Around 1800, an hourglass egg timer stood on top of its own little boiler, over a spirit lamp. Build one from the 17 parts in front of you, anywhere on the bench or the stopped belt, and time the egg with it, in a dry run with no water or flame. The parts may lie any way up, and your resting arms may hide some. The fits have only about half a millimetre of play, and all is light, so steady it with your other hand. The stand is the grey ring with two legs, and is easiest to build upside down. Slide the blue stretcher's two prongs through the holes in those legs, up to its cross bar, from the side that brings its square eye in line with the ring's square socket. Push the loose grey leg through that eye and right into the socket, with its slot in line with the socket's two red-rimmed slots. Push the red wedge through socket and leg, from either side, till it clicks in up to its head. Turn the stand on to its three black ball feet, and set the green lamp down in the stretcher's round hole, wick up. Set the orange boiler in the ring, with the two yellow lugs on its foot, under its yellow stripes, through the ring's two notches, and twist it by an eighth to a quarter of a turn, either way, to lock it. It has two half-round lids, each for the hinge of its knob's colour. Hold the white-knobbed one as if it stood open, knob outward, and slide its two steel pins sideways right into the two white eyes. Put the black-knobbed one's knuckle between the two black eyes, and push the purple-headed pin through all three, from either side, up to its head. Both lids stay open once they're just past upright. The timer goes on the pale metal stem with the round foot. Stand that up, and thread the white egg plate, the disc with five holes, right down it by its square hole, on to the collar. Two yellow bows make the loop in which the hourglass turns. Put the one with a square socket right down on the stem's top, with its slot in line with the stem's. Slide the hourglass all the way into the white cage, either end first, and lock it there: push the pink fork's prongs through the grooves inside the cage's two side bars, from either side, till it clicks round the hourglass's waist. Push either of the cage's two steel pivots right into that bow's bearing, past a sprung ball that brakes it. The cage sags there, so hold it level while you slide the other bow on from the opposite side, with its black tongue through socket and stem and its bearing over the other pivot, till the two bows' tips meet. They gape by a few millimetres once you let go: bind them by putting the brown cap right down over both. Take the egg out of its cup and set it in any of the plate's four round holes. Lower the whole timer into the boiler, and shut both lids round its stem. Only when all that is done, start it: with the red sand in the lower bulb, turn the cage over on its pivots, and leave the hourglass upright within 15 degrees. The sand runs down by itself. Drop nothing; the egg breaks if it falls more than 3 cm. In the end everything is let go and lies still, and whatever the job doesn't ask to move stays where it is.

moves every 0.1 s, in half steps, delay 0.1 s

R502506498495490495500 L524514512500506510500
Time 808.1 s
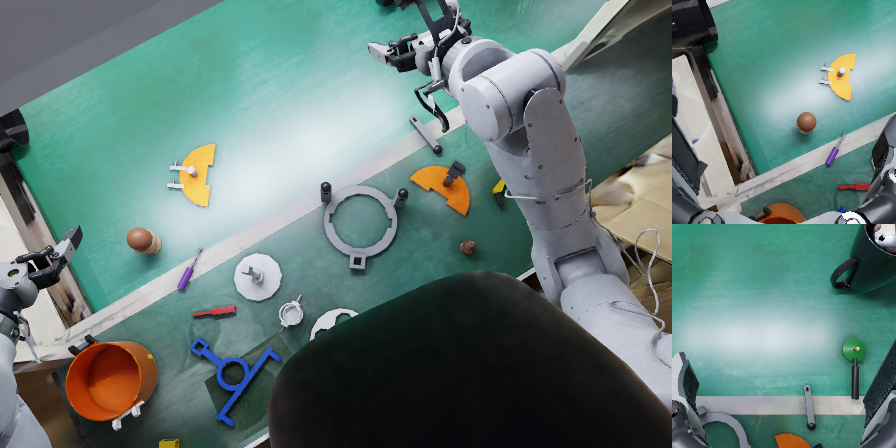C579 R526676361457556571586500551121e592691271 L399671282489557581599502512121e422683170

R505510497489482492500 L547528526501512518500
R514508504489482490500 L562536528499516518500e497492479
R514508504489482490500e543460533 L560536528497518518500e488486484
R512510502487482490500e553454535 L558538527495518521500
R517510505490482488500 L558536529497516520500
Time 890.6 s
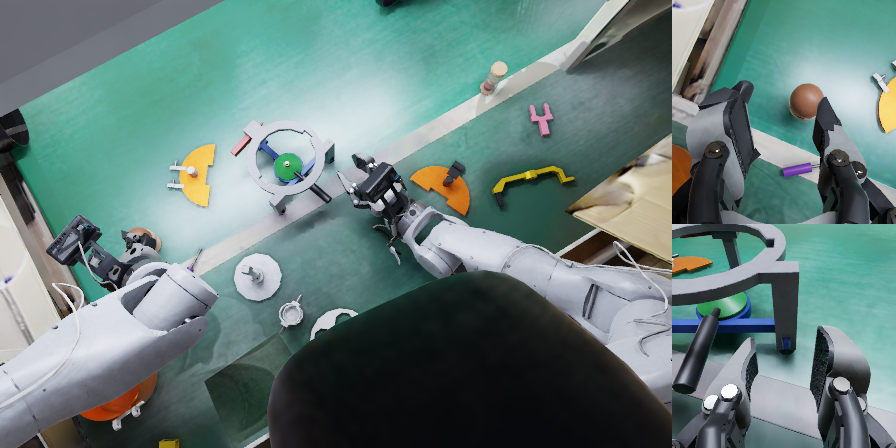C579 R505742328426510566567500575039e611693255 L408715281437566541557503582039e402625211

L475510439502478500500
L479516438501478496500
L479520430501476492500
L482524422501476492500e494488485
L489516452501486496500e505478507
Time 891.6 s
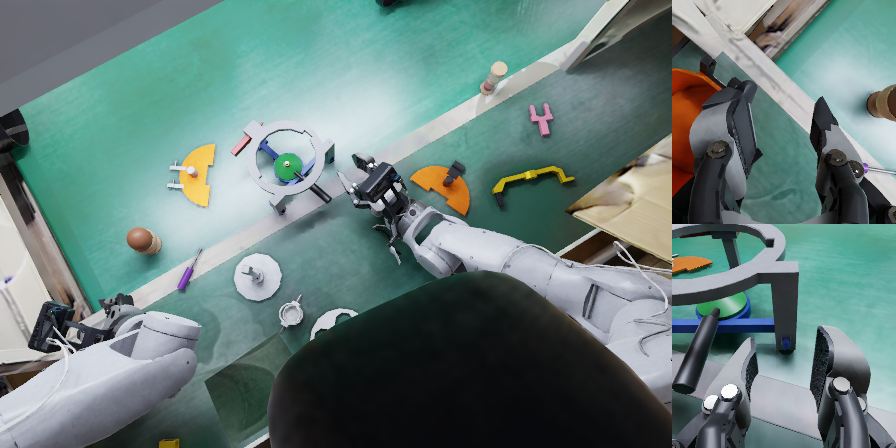C579 R505742328426510566567500575039e611693255 L400724253433571520525496597035e399623205

L512522463493492491500e505488509
L511518469495496493500
L510516473497496493500
L508514475497496493500
L507512479497496495500e504490511
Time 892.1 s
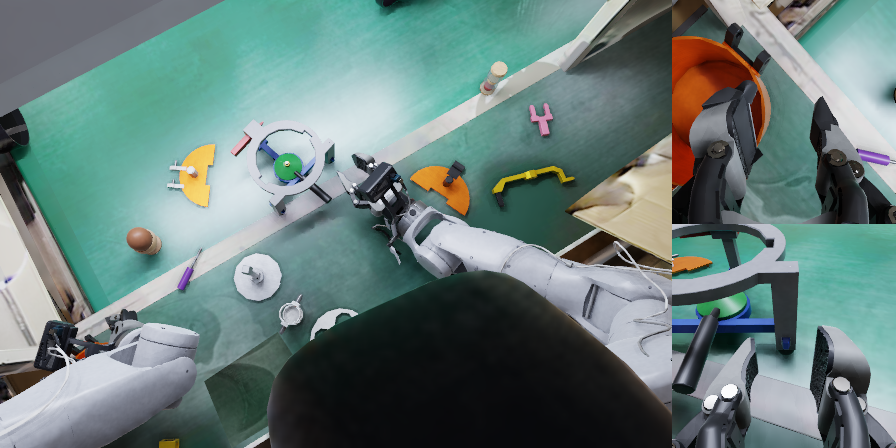C579 R505742328426510566567500575039e611693255 L403728246436576514519498598035e400622204

L507510483e507486517
L506506487496500497500
L506508485
L504508486497498495500
L504508485e504490511
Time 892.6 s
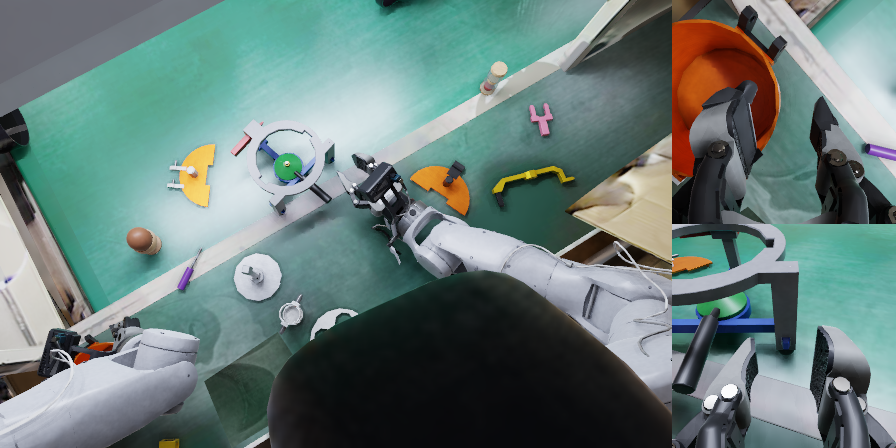C579 R505742328426510566567500575039e611693255 L404730243438578512517499598035e400620206

L502506488e506490513
L501502496
hold
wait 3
R488502512 L490518498498498500500
R478504521 L482532501
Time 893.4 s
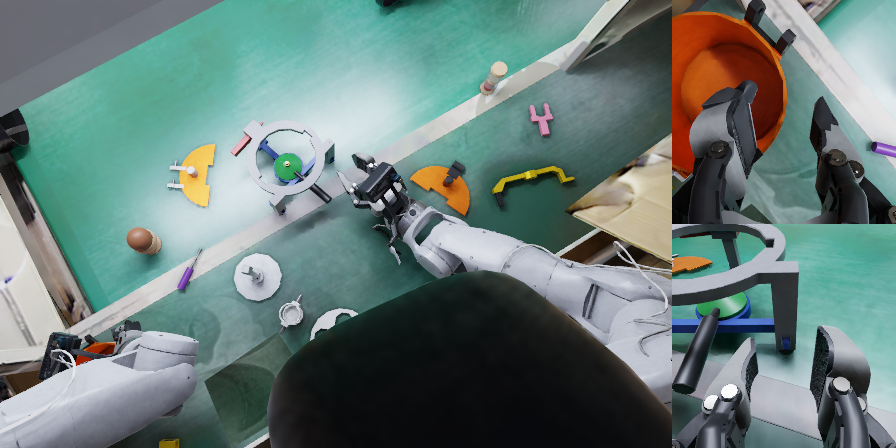C579 R505743328426510566567500575039e610694255 L404731241439578511517500599035e401620207

R475504520500498500500 L482534501
R482502511 L490522498
R482502509 L494516499
R480504509 L494514499
R480504509 L494512499
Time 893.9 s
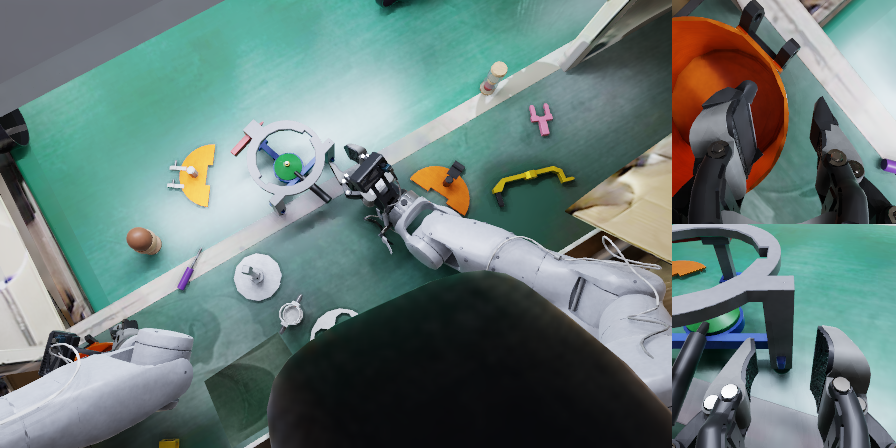C579 R500743333426510566566500575039e606695257 L401737242439578510516500599035e401622209

R485504506 L496510499e506498513
R487504504 L496508499e506496513
R489502502 L496504499
R489502502
R489502504
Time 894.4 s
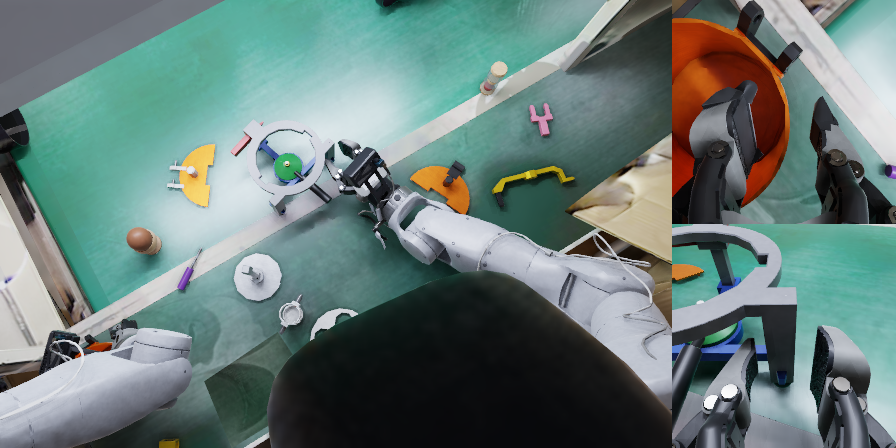C579 R498743335426510566566500575039e603695259 L400739242439578510516500599035e402623211

R489504504
R492502501498498500469 L500500500500498500465
R494502497498498500469 L500500500500498500465
R496500497500500500480 L500500500500500500478
R498502498500500500488 L502502500500500498494
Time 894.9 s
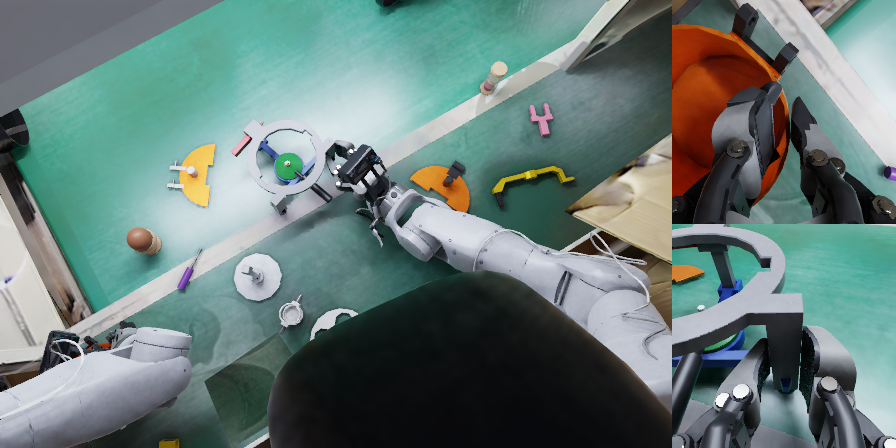C579 R496744336425510565566500575021e601695259 L399739242439578509515500599006e402622211

R498502498500500500488 L500500500500500500494
R498502498500500500488 L500500498500500500494
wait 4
L507476505500506500494
L514452512500514500494
L524452528504526501494
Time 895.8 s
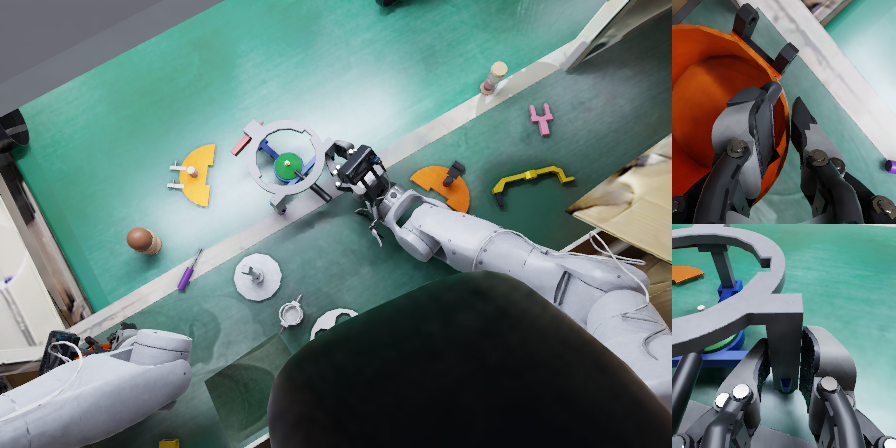C579 R496743336425510566566500575021e601695259 L401736242440579511519501598006e402621210

L531466535506536503494
L537474532502540502494
L539474535502540502494
L536474538502538502494
L537474536502538502494
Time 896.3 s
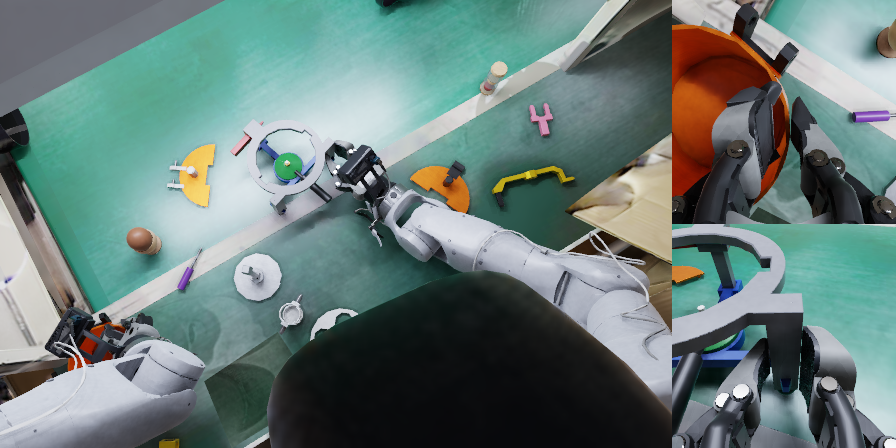C579 R496743336425510566566500575021e601695259 L410729250446578532549498587006e403614209

L537474536502540500494e505474495
L537474536502540500494e505474493
L533474536502538502494
L535474536502538502494
L535474536502538502494
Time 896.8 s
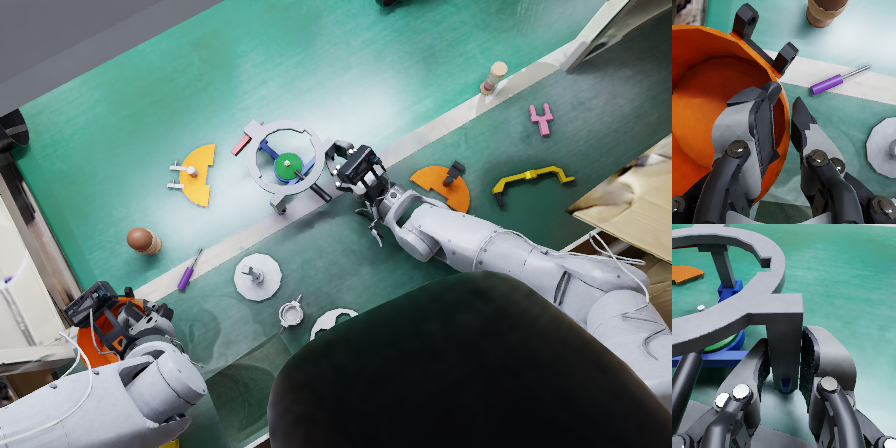C579 R496743336425510566566500575021e601695259 L420723259461578549576497565006e405607210

L535474536502538502494
L535476538504540503494
L535476538504540503494
L533478536502538502494e520466503
L531476537502538502494e520468503
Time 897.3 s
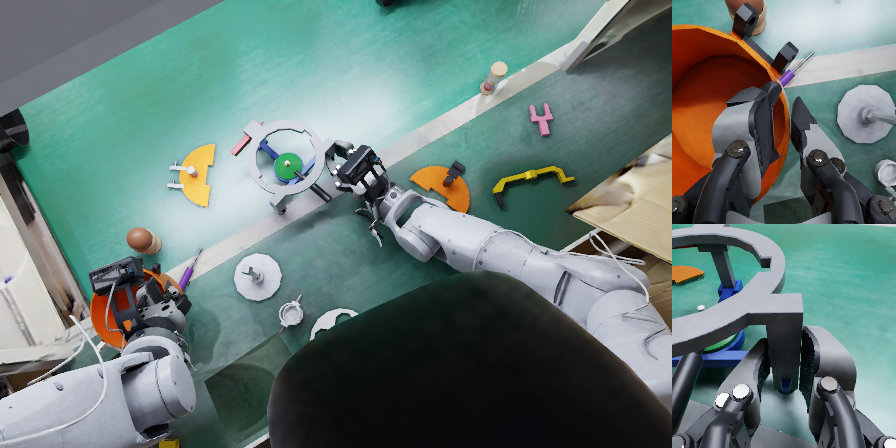C579 R496743336425510566566500575021e601695259 L430719267481577561594496534006e410598213

L530476541504538503494
L530476541504538503494
L530478539504538503494
L528480539503538505494
L530480541503538505494
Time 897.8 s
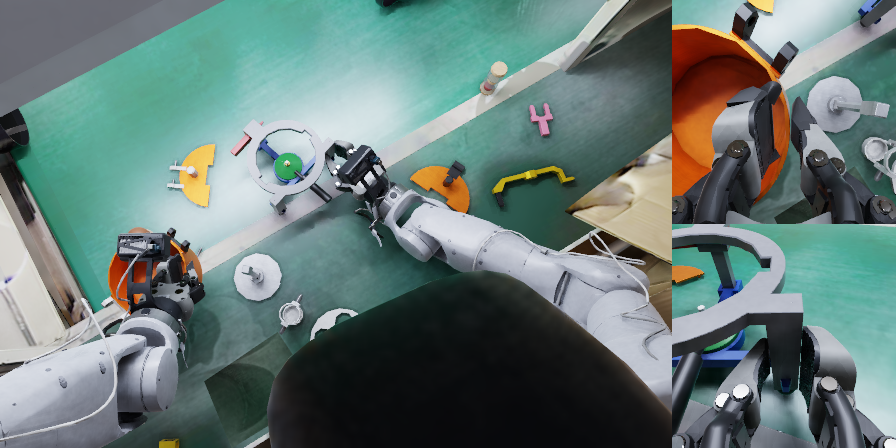C579 R496744336425510566566500575021e601695259 L441714275504577564600495500006e416591216

L532480541503538505494
L532480541505540505494e515490510
L532482541505540505494e511494510
L532482543503536505494
L534484542503538505494
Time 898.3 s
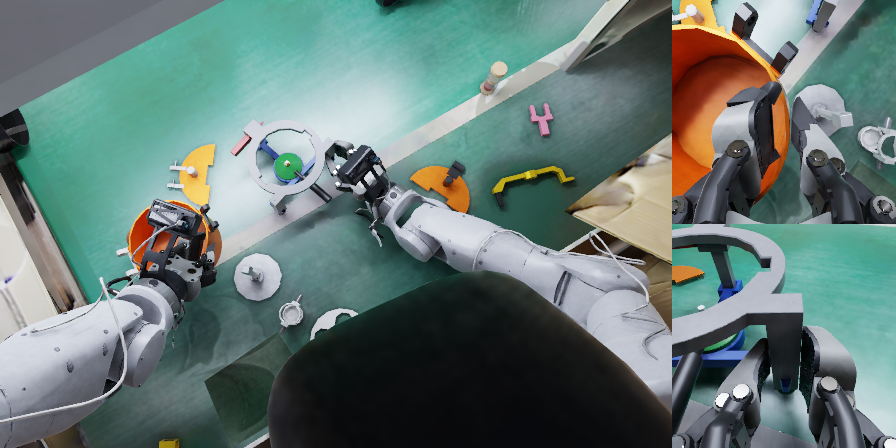C579 R496744336425510566566500575021e601695259 L450711283525576560594497465006e421588219

L536486542503540505494
L534488542503538505494
L534488542503538505494e511510520
L534490542503538505494e509512522
L534488544504538503494
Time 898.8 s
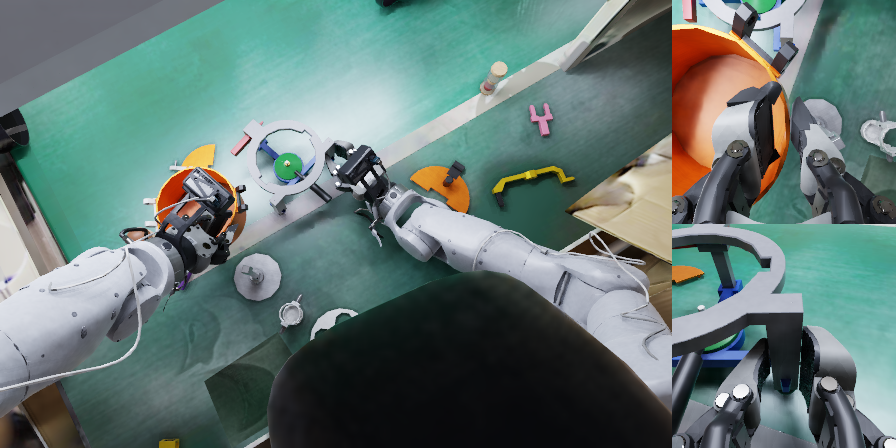C579 R496744336425510566566500575021e601695259 L460708291542577548575500434006e426589225

L536490542504538503494
L536492542504538503494
L536492542502538502494
L536492544502538502494
L537492546504538503494e511536532
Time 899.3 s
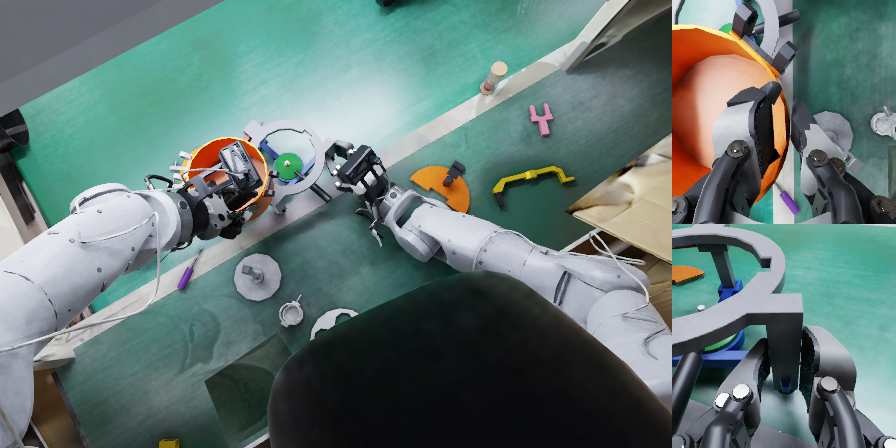C579 R496744336425510566566500575021e601695259 L469707299555578530548500412006e431594234

L538494544502538500494e511542532
L538492544502536498494
L536494542502534500494
L533496538502530500494
L527496533502524498494
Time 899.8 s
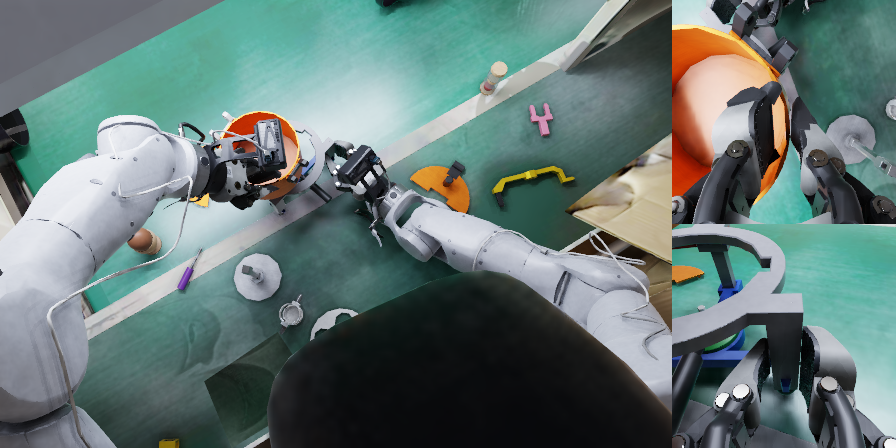C579 R496744336425510566566500575021e601695259 L477707307561579509516499401006e435604242

L519504523502514498494
L511510518502508498494
L509510509
L508506511502504500494
L511506510502506500494
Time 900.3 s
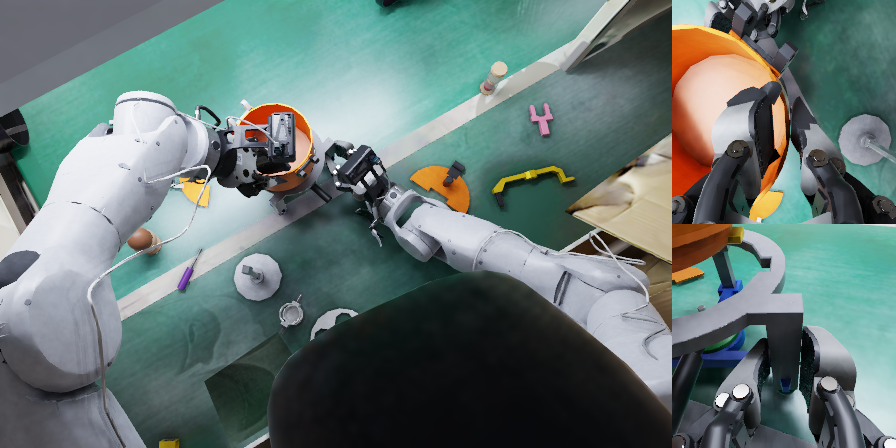C579 R496744336425510566566500575021e601695259 L480709310562579503505499400006e439611246

L510506512
L509506509500504498494e524510512
L507502509e524504512
L503502507
L503498505
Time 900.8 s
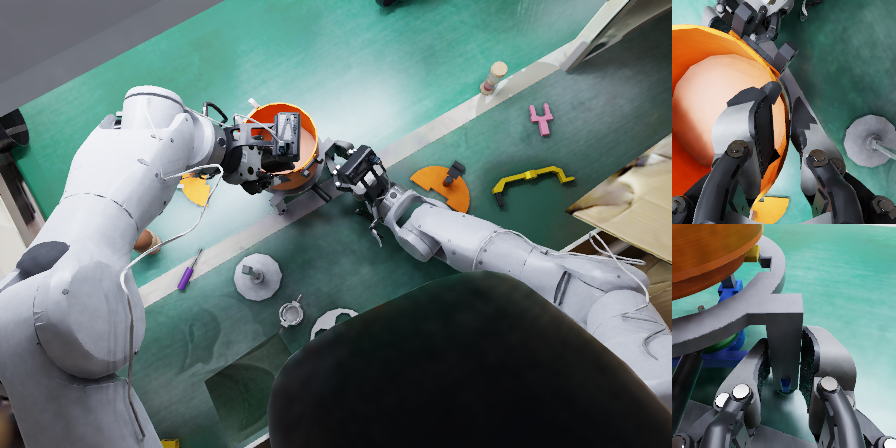C579 R496744336425510566566500575021e601695259 L481711311562578500502499400006e442614249

L505494505
L503496505
L503494507
L503494505
L501496504
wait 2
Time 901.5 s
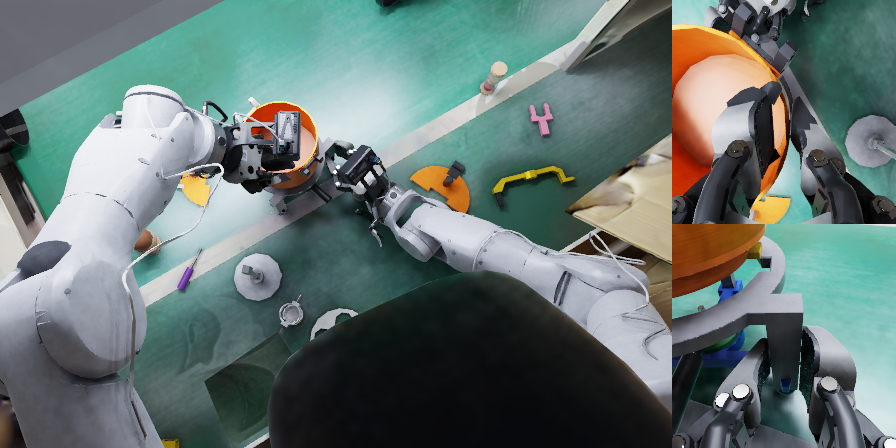C579 R496744336425510566566500575021e601695259 L481711312562578501502499400006e442613249

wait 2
L498502502504500501494
L498506502506502499494
L496508499
L498512502
L498508502e512500504
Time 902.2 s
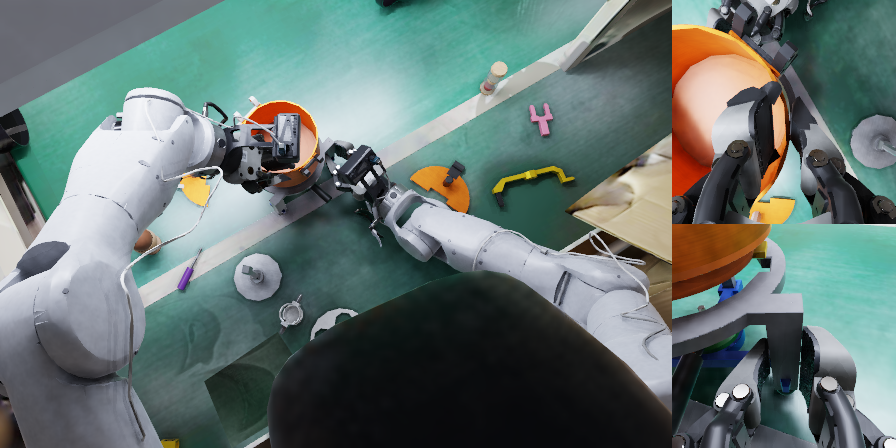C579 R496744336425510566566500575021e601695259 L481712312563578502501502400006e442614249

L498508500e514498504
L496512501
L498512502
L500514500
L498516500
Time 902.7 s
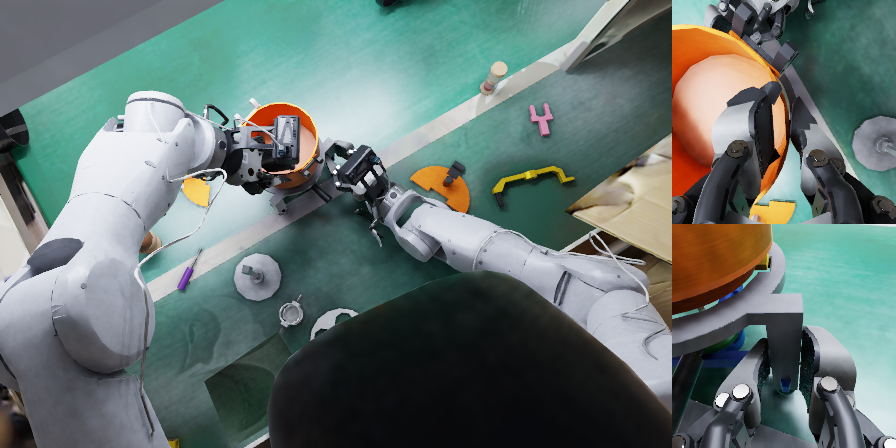C579 R496744336425510566566500575021e601695259 L481714312563578502501502400006e444615250

L498516502
L498510502e514502504
L498510502e514500504
L496512501
L498514502
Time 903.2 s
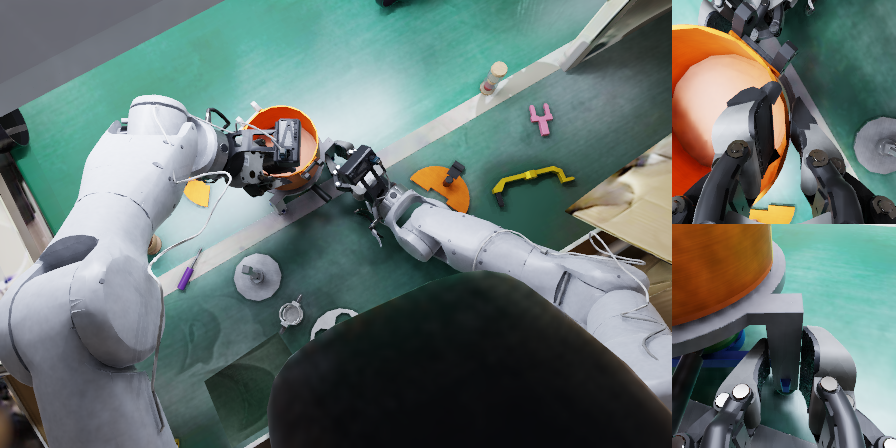C579 R496744336425510566566500575021e601695259 L481717312563578502501502400006e445617251

L498512500
L500500500
hold
hold
hold
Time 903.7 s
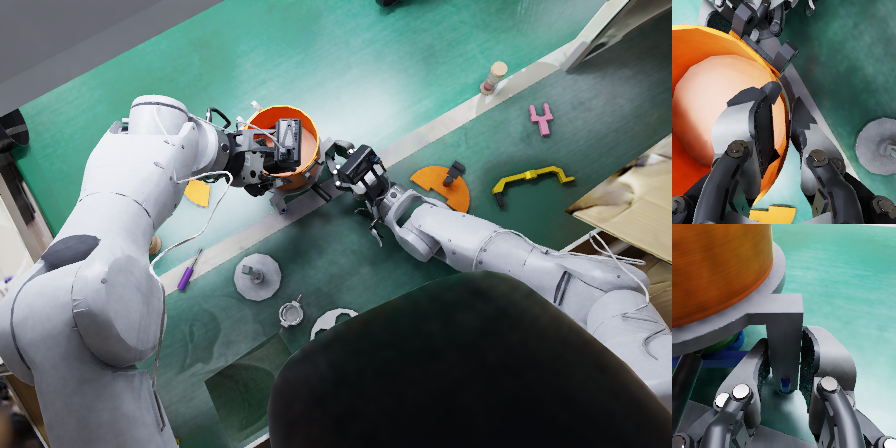C579 R496744336425510566566500575021e601695259 L481717313563578502501502400006e446617251

hold
L498506500
L496510499
L496510499
L500500500
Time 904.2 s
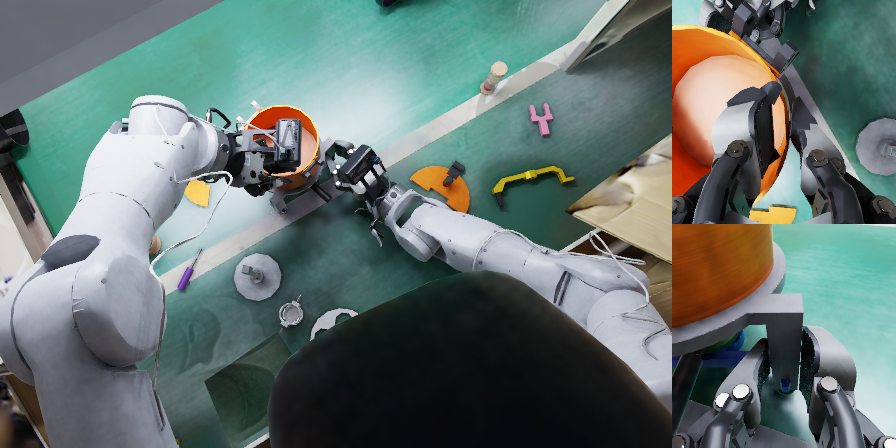C579 R496744336425510566566500575021e601695259 L481717313563578502501502400006e446617251

hold
hold
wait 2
L498506500
L494510499
L494510499
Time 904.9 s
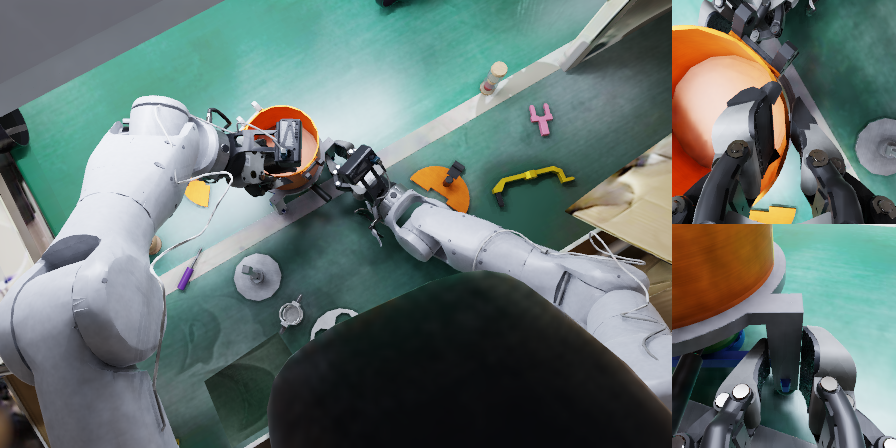C579 R496744336425510566566500575021e601695259 L481717313563578502501502400006e446617251

L500500500
hold
hold
hold
hold
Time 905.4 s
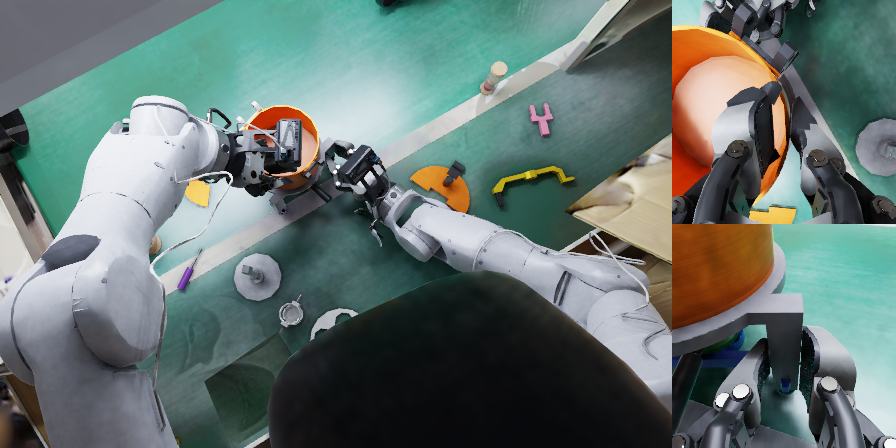C579 R496744336425510566566500575021e601695259 L481717313563578502501502400006e446617251

L498504500500500498494
L496506499
L504506503500486498494
L512506504500472500494
L512504504500468500494
L500500500500500500494
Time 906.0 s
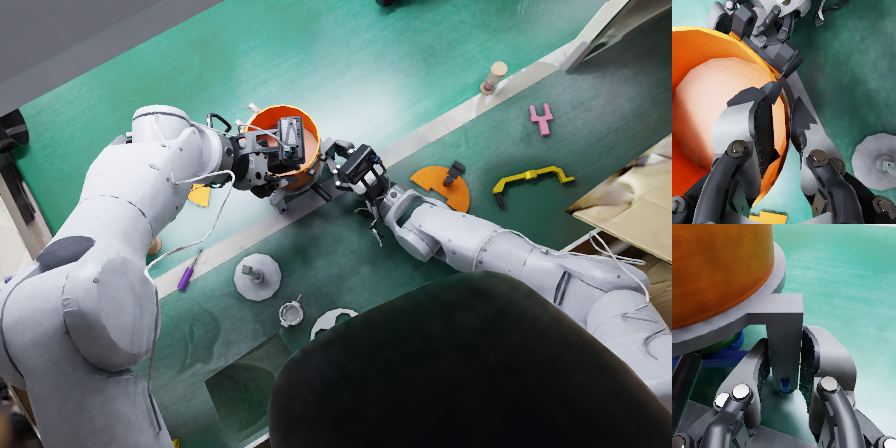C579 R496744336425510566566500575021e601695259 L483717313564577510513502401006e445615250

L500500500500500500494
L491502503500494498494
L492500499
L483500495
L485500496
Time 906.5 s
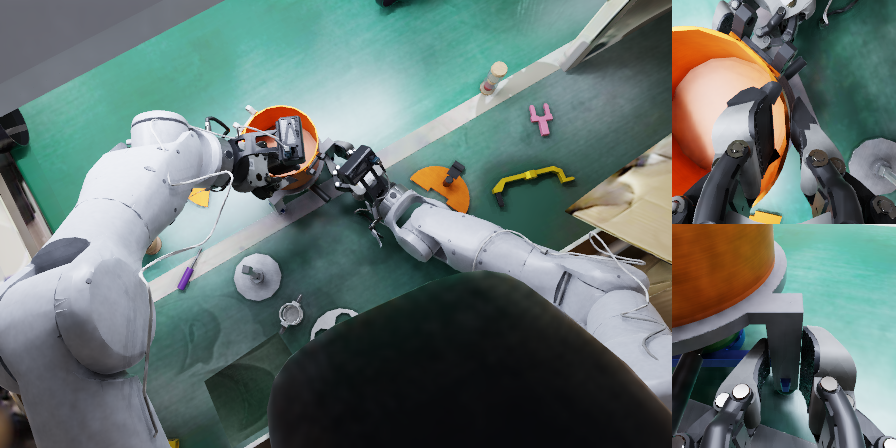C579 R496744336425510565566500575021e601696259 L483717313564576511515502401006e444613249

L488500498
R505500505 L490502500
R505500505 L490502500
R505500505 L497500504500488502494
R505500505 L503500507500478502494
R505500505 L505500505500474502494
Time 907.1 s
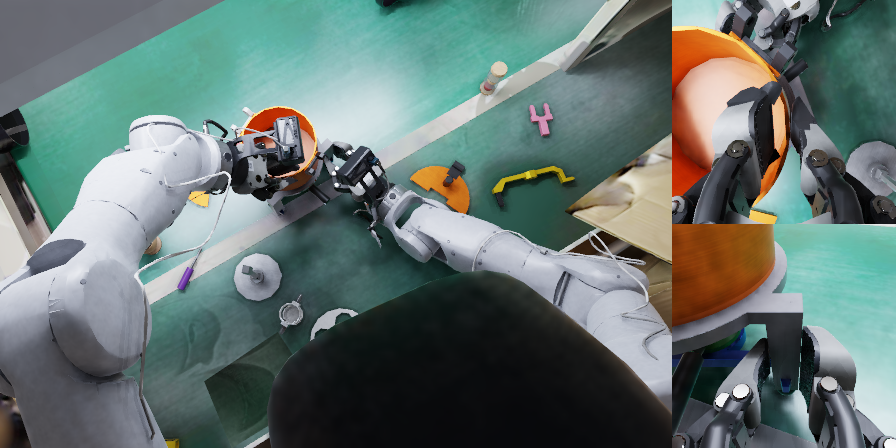C579 R495743335425510565565500576021e601696259 L483717313564576514520502402006e444612249

R505502505 L505500505500474502494
R505502505 L505500507500476502494
R505500505 L505500507500476502494
R505500505 L505500509500476502494e491486493
R505502505 L505500509500476502494e489490492
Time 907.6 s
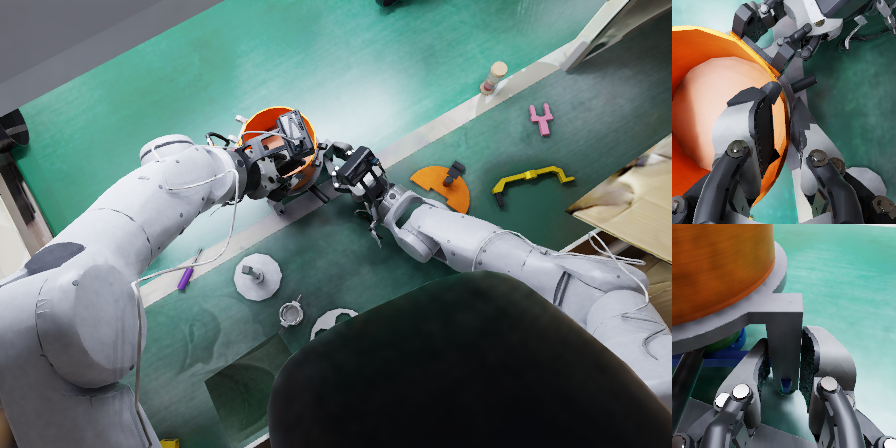C579 R495743335425510565565501576021e601696259 L486717315558576528542502409006e445607248

R505502505 L505500509500474500494
R505500505 L503500509500474500494
R505500505 L502500511500474500494
R505502505 L502500511500476502494
R505502505 L502500511500474502494
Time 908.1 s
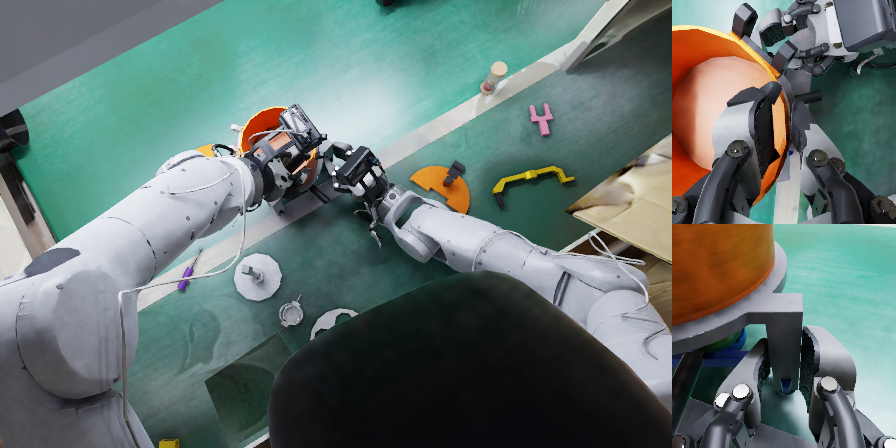C579 R495743335425510565565500576021e601696259 L489716317551576540561501421006e444604246

R505502505 L502500512500474502494
R505502505 L502500512500476500494e492502499
R505502505 L502500514502474500494e490504498
R505502505 L502500514502474500494
R505502505 L500502512500476500494
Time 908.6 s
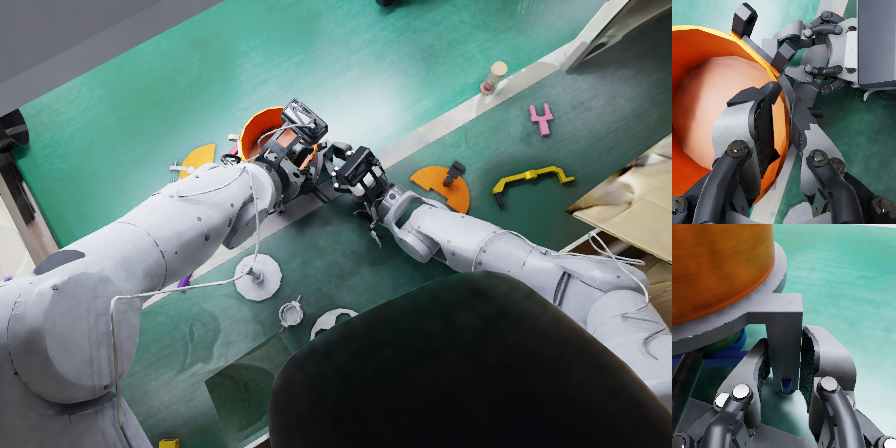C579 R495743335425510565565500576021e601696259 L491716320540577550577502436006e444603246

R505502505 L498502510500484500494
R505502505 L498502510500484500494
R505502505 L498502512500480500494
R505502505 L498502510500484502494
R505502505 L497502506502492502494
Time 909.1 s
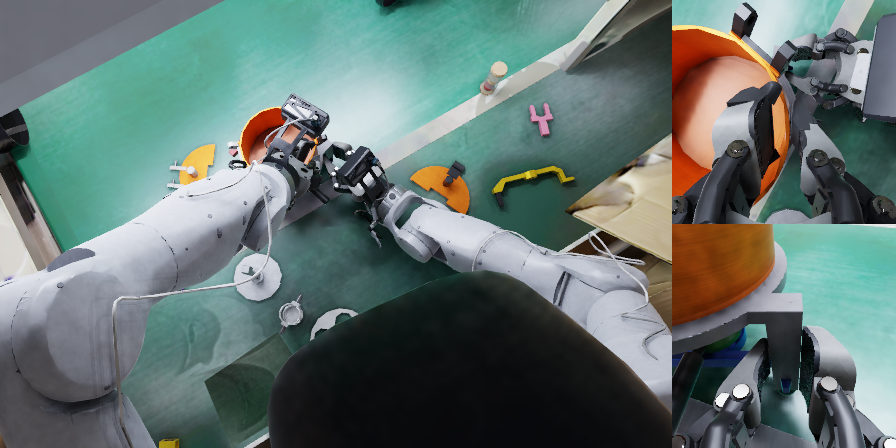C579 R495743335425510565565500576021e601696259 L491716323532577556586501449006e445604247

R505502505 L495502503
R505502505 L495500503
R505502505 L495500503
R505502505 L495500503
R505502505 L495500503
R505502505 L495500503
R505502505 L495500503
R505502505500502500520 L495500503500498500529
R505502505500502500520 L495500503500498500529
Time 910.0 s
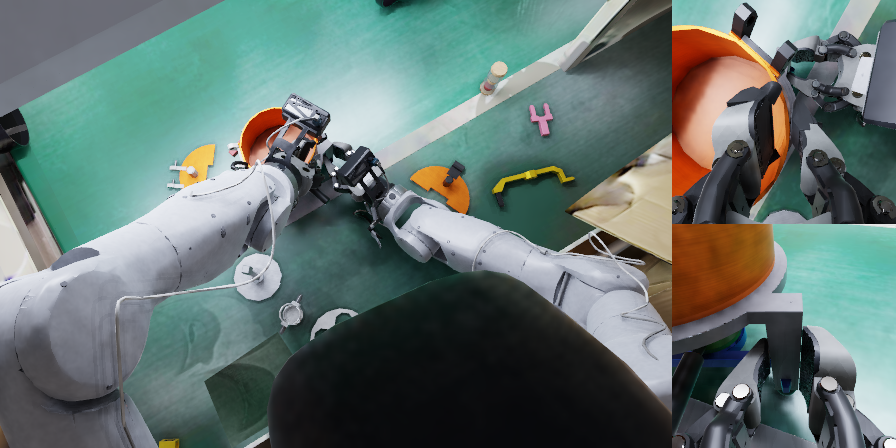C579 R495744335425510565565500576023e601696259 L491717323530577557587502451009e446604247

R503498505500500500515 L498500502500500500522
R497492504 L502502498500500498505
R497492504
R498496502 L502502498
R498496500 L503502496
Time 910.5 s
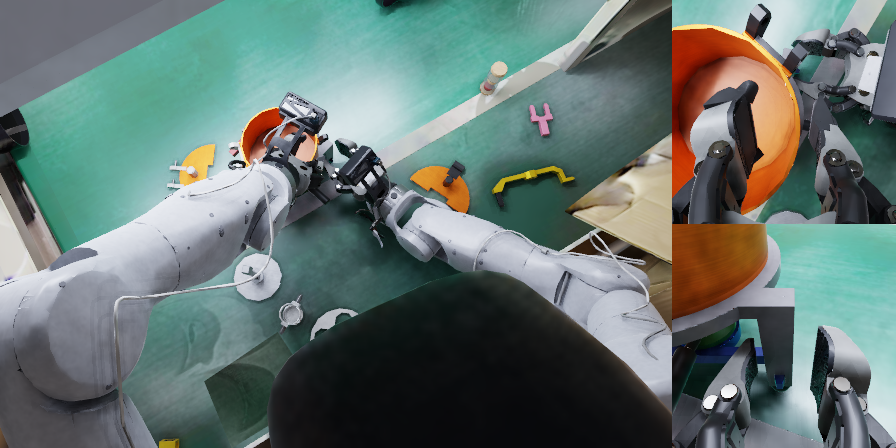C579 R496744336425510565566500575039e601695259 L490716324530576557588502452034e445604247

hold
hold
hold
hold
R519498481 L495472491
R541494460 L488446484
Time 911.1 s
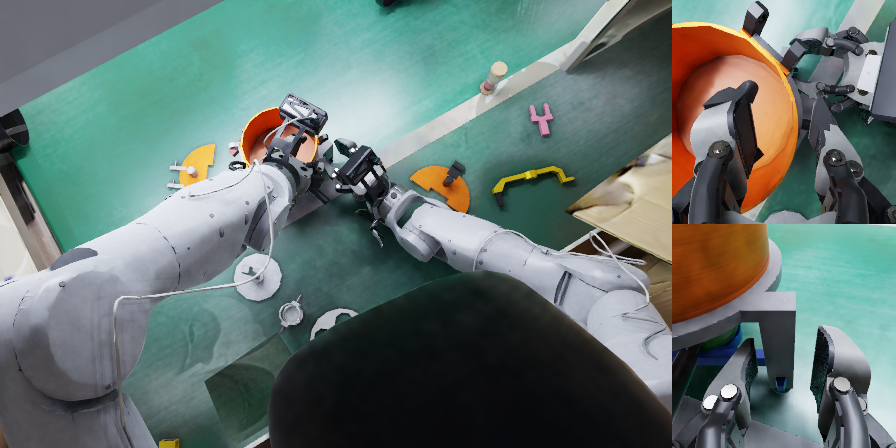C579 R496743335425510565566500576039e602695260 L490716323530577557588502452034e445603246

R545500495495492495500 L480436483501508504500
R538504540489484492500 L477446478503518509500
R526494551495492493500 L480468487503512507500e481474477
R518496555497494493500 L481488491505512507500e482490487
R505504559491486493500 L484498487505520507500
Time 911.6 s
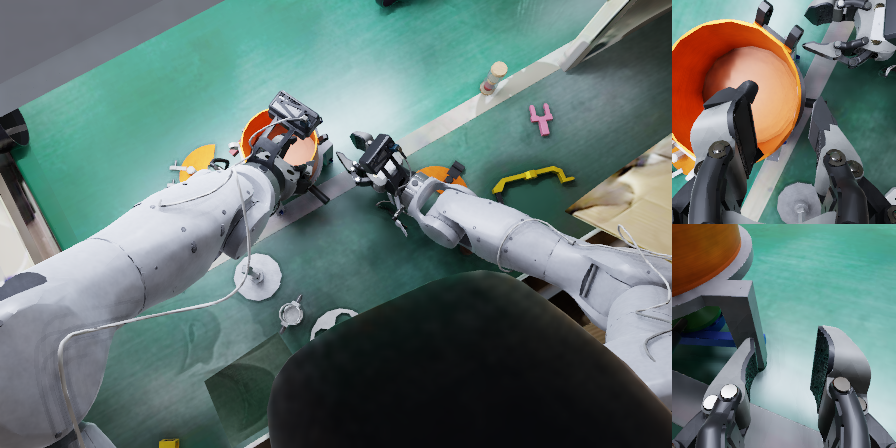C579 R504743338420516558559503580039e608690263 L487705318532577555583506444034e442594240

R508502580492486489500 L478502482503522509500
R509498582492478487500 L470500483506526513500
R508496576490472486500 L469500481508532515500
R509494556497486491500 L478500488505520509500
R507492533500484490500 L478500488505520509500e487496492
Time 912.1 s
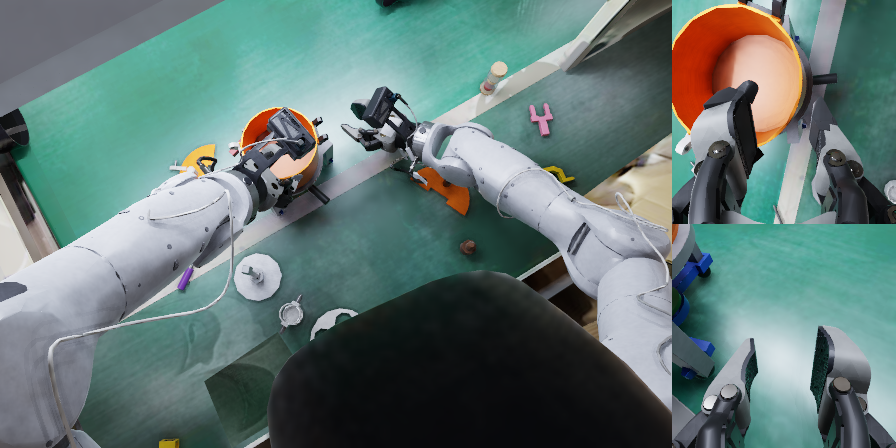C579 R506744355413529541544505590039e602685275 L482706314538578551567515427034e440592238

R505502509496468485500 L475500482506530513500
R514490512501468484500 L467502481506532515500
R516486502502470484500 L467502481508534515500
R517488480505468481500 L464502482508534515500
R522486473509470479500 L465504480508534515500e485498490
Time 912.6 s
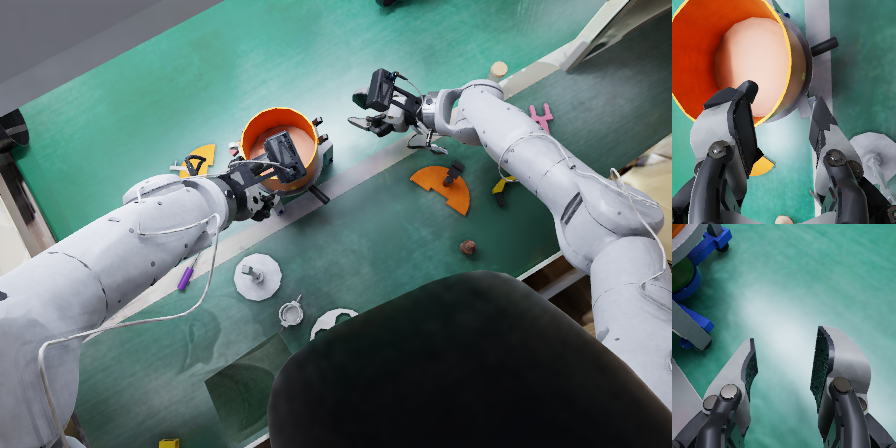C579 R508742355410540516519503598039e598678283 L476707308542580543541526412034e439591237

R528482462512470478500 L464504482508534515500e483500489
R531482456512472476500 L467504481506532513500
R537478455514476474500 L467508481506532515500
R541476456517480472500 L465508480508534515500
R549478459519484471500 L467508481508534515500
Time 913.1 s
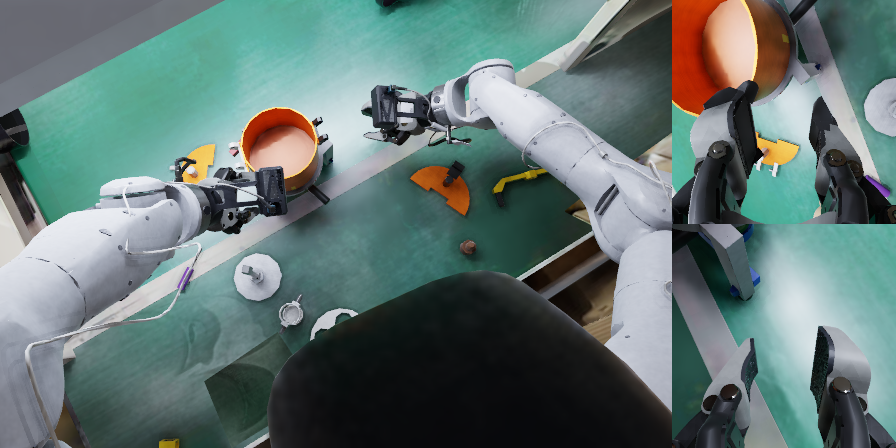C579 R515738344419559500494491599039e608670284 L468709302544583534508534406034e437590235

R555478462519488471500e564446492 L467510481508534515500
R564482468515492470500e560446489 L468510483508532513500e490502496
R573488471511496469500 L470510485506528513500e488504496
R556492480508500477500 L480508489505520509500
R556500480503502482500 L481508489505520509500
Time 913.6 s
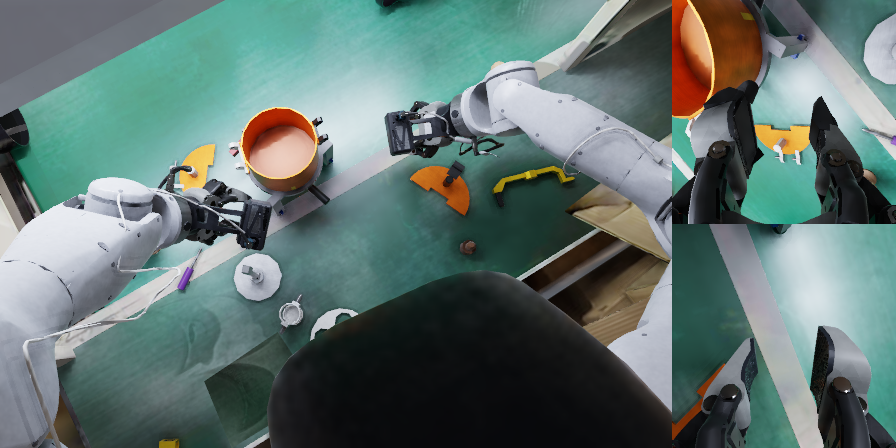C579 R530734336437578503483482597039e622660281 L461711297543586527477539411034e436591235

R562508477498502486500 L478510486505522509500
R575514475497504483500 L478512486504522511500
R547512483498502489500 L485508494503512507500
R544514481493502493500 L487506494503514507500
R555522472489502494500 L481510489505520509500
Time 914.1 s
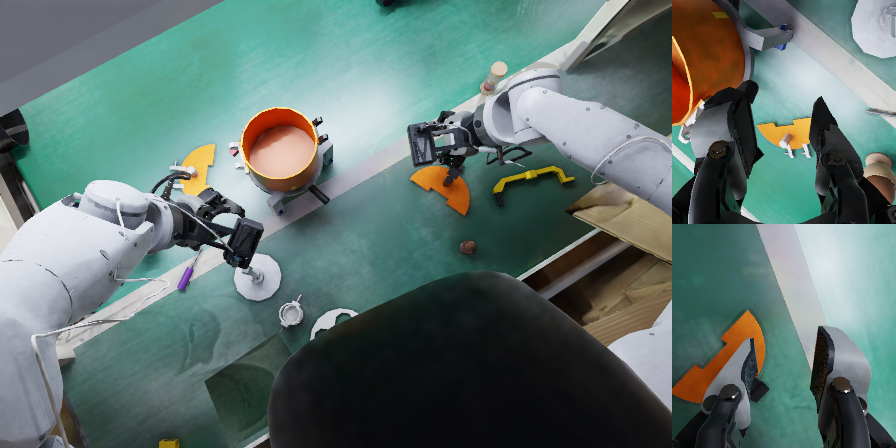C579 R543735332446584503483485597039e630655277 L457713293542588523460540417034e436591235

R572528469487502492500 L478514486504524511500
R546520481493502495500 L485508492501514506500
R544520481492502497500 L487508492503514507500
R551526470488502498500 L481512489505520509500
R570534467484502498500 L478516484504522511500e496506501
